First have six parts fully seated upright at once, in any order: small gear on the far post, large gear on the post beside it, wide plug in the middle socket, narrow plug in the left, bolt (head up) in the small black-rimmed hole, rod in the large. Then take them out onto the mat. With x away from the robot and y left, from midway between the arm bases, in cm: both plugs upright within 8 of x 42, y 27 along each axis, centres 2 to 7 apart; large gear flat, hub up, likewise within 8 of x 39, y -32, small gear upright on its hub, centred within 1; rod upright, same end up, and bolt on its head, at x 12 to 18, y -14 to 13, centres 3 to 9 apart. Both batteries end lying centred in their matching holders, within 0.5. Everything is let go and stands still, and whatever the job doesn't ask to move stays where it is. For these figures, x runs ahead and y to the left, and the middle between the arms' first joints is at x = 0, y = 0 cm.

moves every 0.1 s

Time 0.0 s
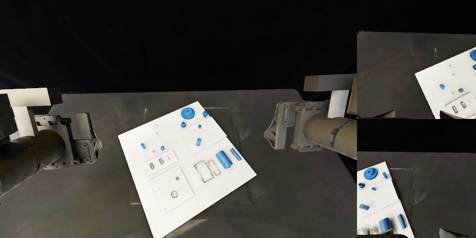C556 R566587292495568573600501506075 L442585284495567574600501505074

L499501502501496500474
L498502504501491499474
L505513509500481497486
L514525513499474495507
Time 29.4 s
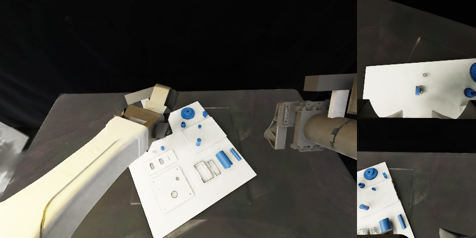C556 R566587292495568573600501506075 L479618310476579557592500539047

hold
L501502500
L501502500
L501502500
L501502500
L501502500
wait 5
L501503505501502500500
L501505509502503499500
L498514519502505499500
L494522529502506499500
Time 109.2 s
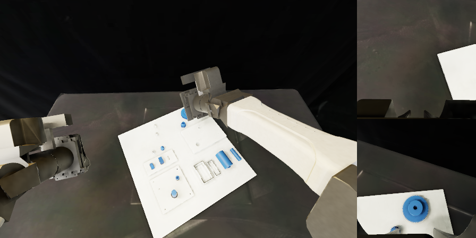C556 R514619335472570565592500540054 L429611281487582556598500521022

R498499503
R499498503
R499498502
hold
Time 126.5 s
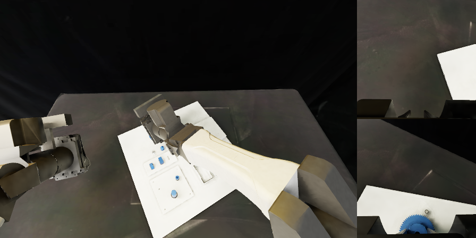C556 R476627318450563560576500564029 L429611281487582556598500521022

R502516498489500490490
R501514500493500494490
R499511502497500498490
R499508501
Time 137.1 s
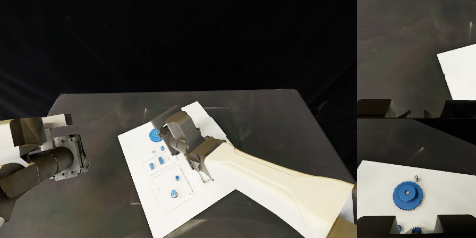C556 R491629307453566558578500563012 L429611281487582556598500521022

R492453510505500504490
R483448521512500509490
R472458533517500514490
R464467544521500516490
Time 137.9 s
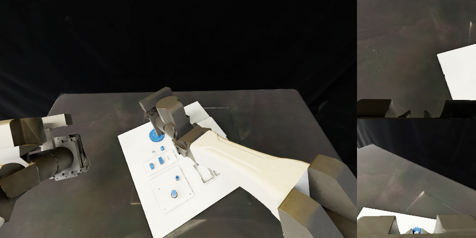C556 R476619325444543570578500562012 L429611281487582556598500521022

R495510506503500503490
R497510504503500502490
R499511501
R501514498500500500490
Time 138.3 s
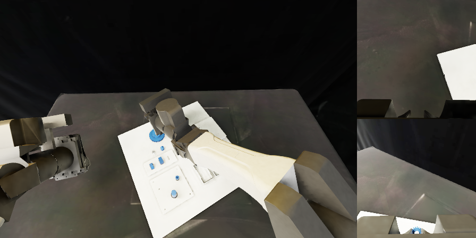C556 R475620327443540572578500562012 L429611281487582556598500521022

R503514497
R503514497
R503514496
R503514496
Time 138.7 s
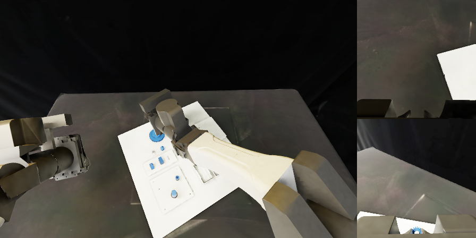C556 R475621327443540572578500562012 L429611281487582556598500521022

R503513496
R503513496
R503512496
R502508497
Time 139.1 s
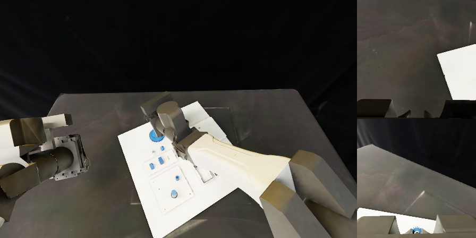C556 R475624326443541571578500562012 L429611281487582556598500521022

R501503499
hold
R500497501
R500498500
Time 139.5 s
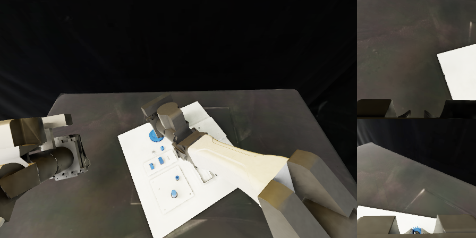C556 R476624326443541571578500562012 L429611281487582556598500521022

R500498500
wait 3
R500501500
R500503500499500500490
R501506500
R501508499499500499490
R500510499
R500512498498500498490
R501511499
R501509499
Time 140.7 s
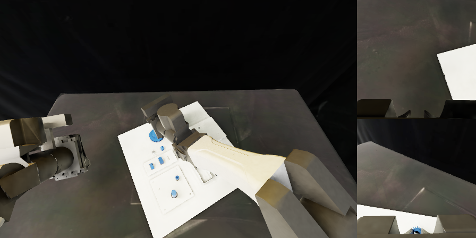C556 R476626326443542571578500562012 L429611281487582556598500521022

R501507500
R501506500
R500506500
R499505501500499500490
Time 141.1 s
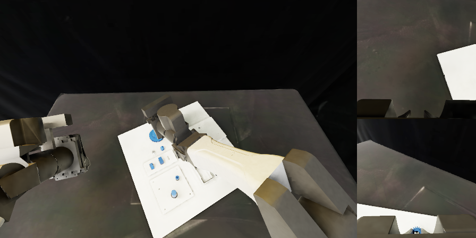C556 R476626326444542571578500562012 L429611281487582556598500521022

R498505502
R498506502
R498506501
R498505500
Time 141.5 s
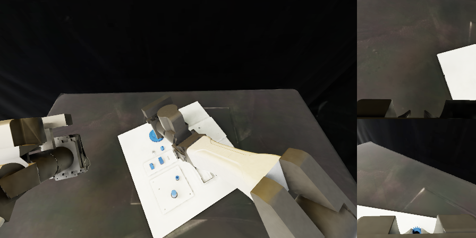C556 R475627327443541571578500562012 L429611281487582556598500521022

R499505499
R499504499
R499504499
R499504499
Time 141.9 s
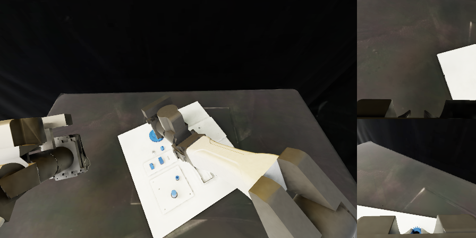C556 R475627327443541571578500562012 L429611281487582556598500521022

R500503499
hold
hold
hold
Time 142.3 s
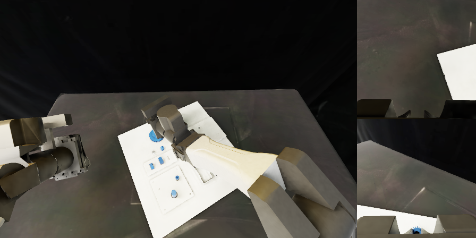C556 R475628327443541571578500563012 L429611281487582556598500521022

hold
hold
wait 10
R501506498497501498490
R502511497495500496490
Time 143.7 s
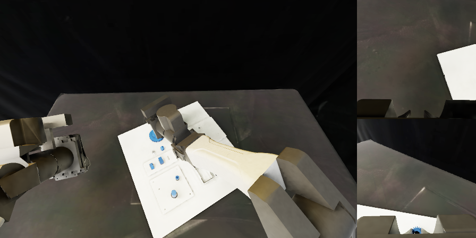C556 R475628327443542571578500563012 L429611281487582556598500521022

R503514497492500494490
R504516496490500492490
R504517495488500491490
R504519494488500490490
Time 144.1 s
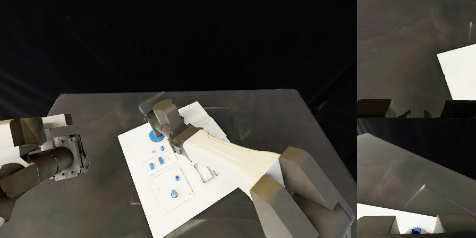C556 R475628327446550568578500563012 L429611281487582556598500521022

R505520494486500490490
R505521493486500489490
R504518495487500490490
R501515497488500491490
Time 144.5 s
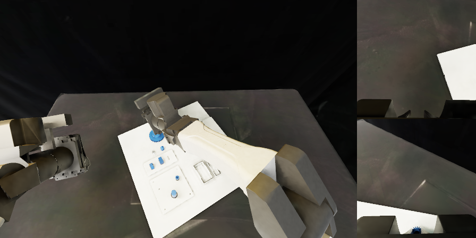C556 R474629328450560562578499563012 L429611281487582556598500521022

R500512499492500494490
R499509501497500498490
R499504501
R499502501
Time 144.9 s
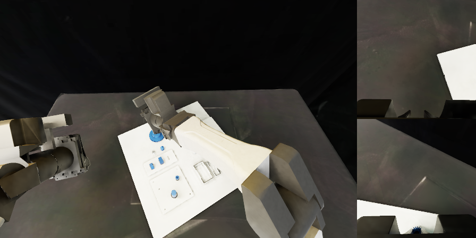C556 R474630328452565560578499563012 L429611281487582556598500521022

R499502501
R499503501
R498502501
R498502501
R498502501
R499502501
R499502501
R499502501
R499502501
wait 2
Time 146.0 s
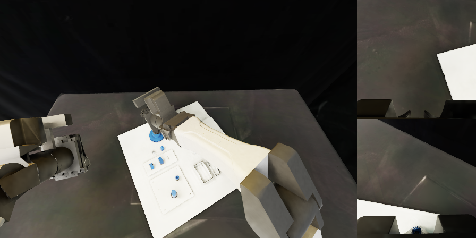C556 R474631328452565559578499563012 L429611281487582556598500521022

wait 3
R499499500500500500514
R500500500500500500511
R500499500500500500514
hold
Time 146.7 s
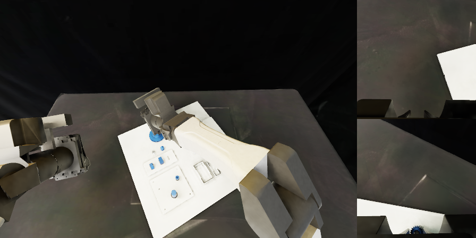C556 R475632327453565559578500563024 L429611281487582556598500521022

R500497500
R500496501
R499496501
R499496501
R501495499500500500500
R502494498499500499500
R502483497
R503473497498500498500
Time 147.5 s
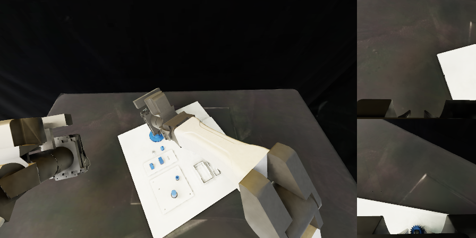C556 R475632327453566558578500563025 L429611281487582556598500521022

R502464498499500499507
R500457500500500500507
R505462499
R511467496501500501500
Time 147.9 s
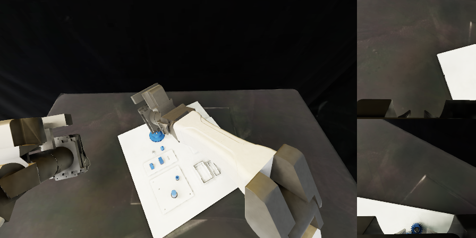C556 R475627326455569556578500563033 L429611281487582556598500521022

R533473484497501498500
R554476475493502495500
R576476468490503493500
R585474466490504492500
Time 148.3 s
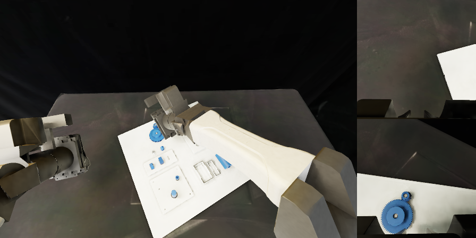C556 R492627317461578549580502560032 L429611281487582556598500521022

R588475464490503491500
R587478461489502490500
R584482459488501490500
R585485457488501489500
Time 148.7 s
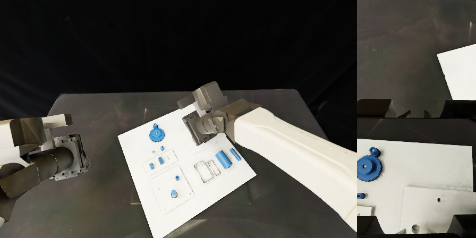C556 R520623306473588539584502555032 L429611281487582556598500521022

R585487457488501490500
R584486458488501490500
R572486466491501492500
R561486472494501493500
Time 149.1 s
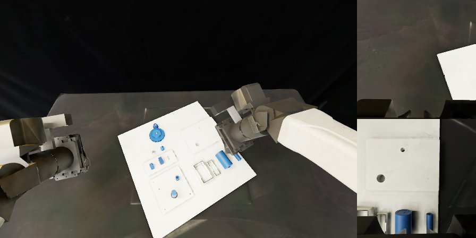C556 R546622295483595528587501549032 L429611281487582556598500521022

R538487482498500496500
R522488491
R509488498503498499500
R504488501504498500500
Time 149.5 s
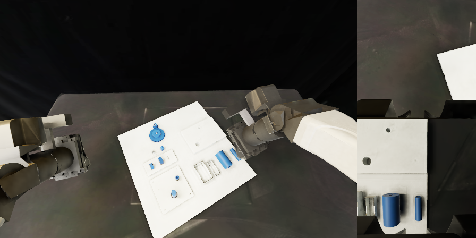C556 R553621291486596524588501548032 L429611281487582556598500521022

R503488501504499500500
R503488501504499500500
R503488502504499500500
R503488502504499500500
R503489502504499500500
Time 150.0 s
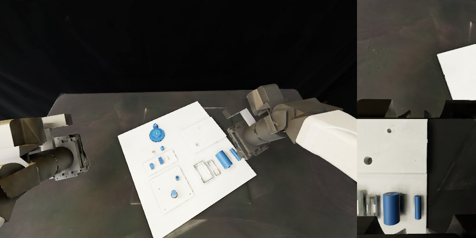C556 R553620291486596525587500549032 L429611281487582556598500521022

R502492502503500500500
R501497501
hold
hold
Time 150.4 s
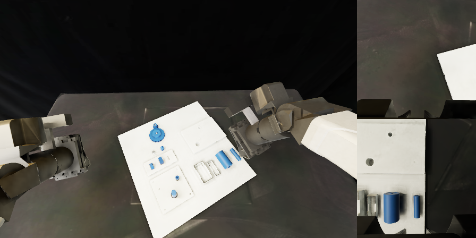C556 R554618292486595527587499549032 L429611281487582556598500521022

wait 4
R499504505501500500500
R498507509503500501500
R495519515
R493530519
R493535517
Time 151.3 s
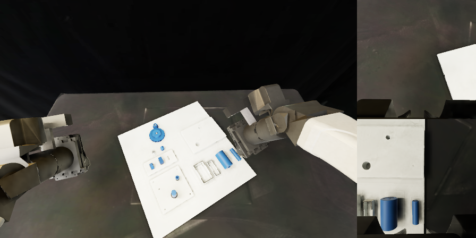C556 R553622294485595529587499549032 L429611281487582556598500521022

R493536514499499500500
R494528509
R495520508
R496516505
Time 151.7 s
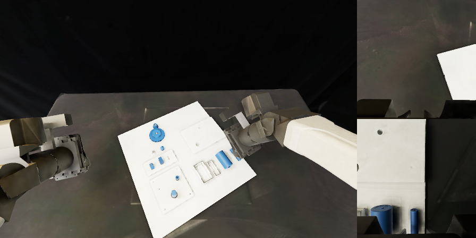C556 R553629296485595528587499549032 L429611281487582556598500521022

R496517503
R496515502499499500500
R496513502
R497511503
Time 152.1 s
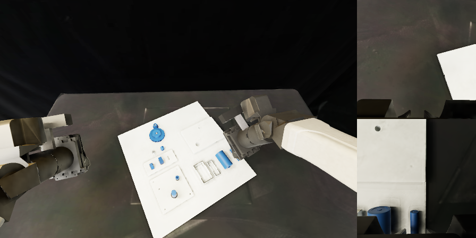C556 R553631295485595528587499549032 L429611281487582556598500521022

R497509502
R497508502
R496509501
R497509501
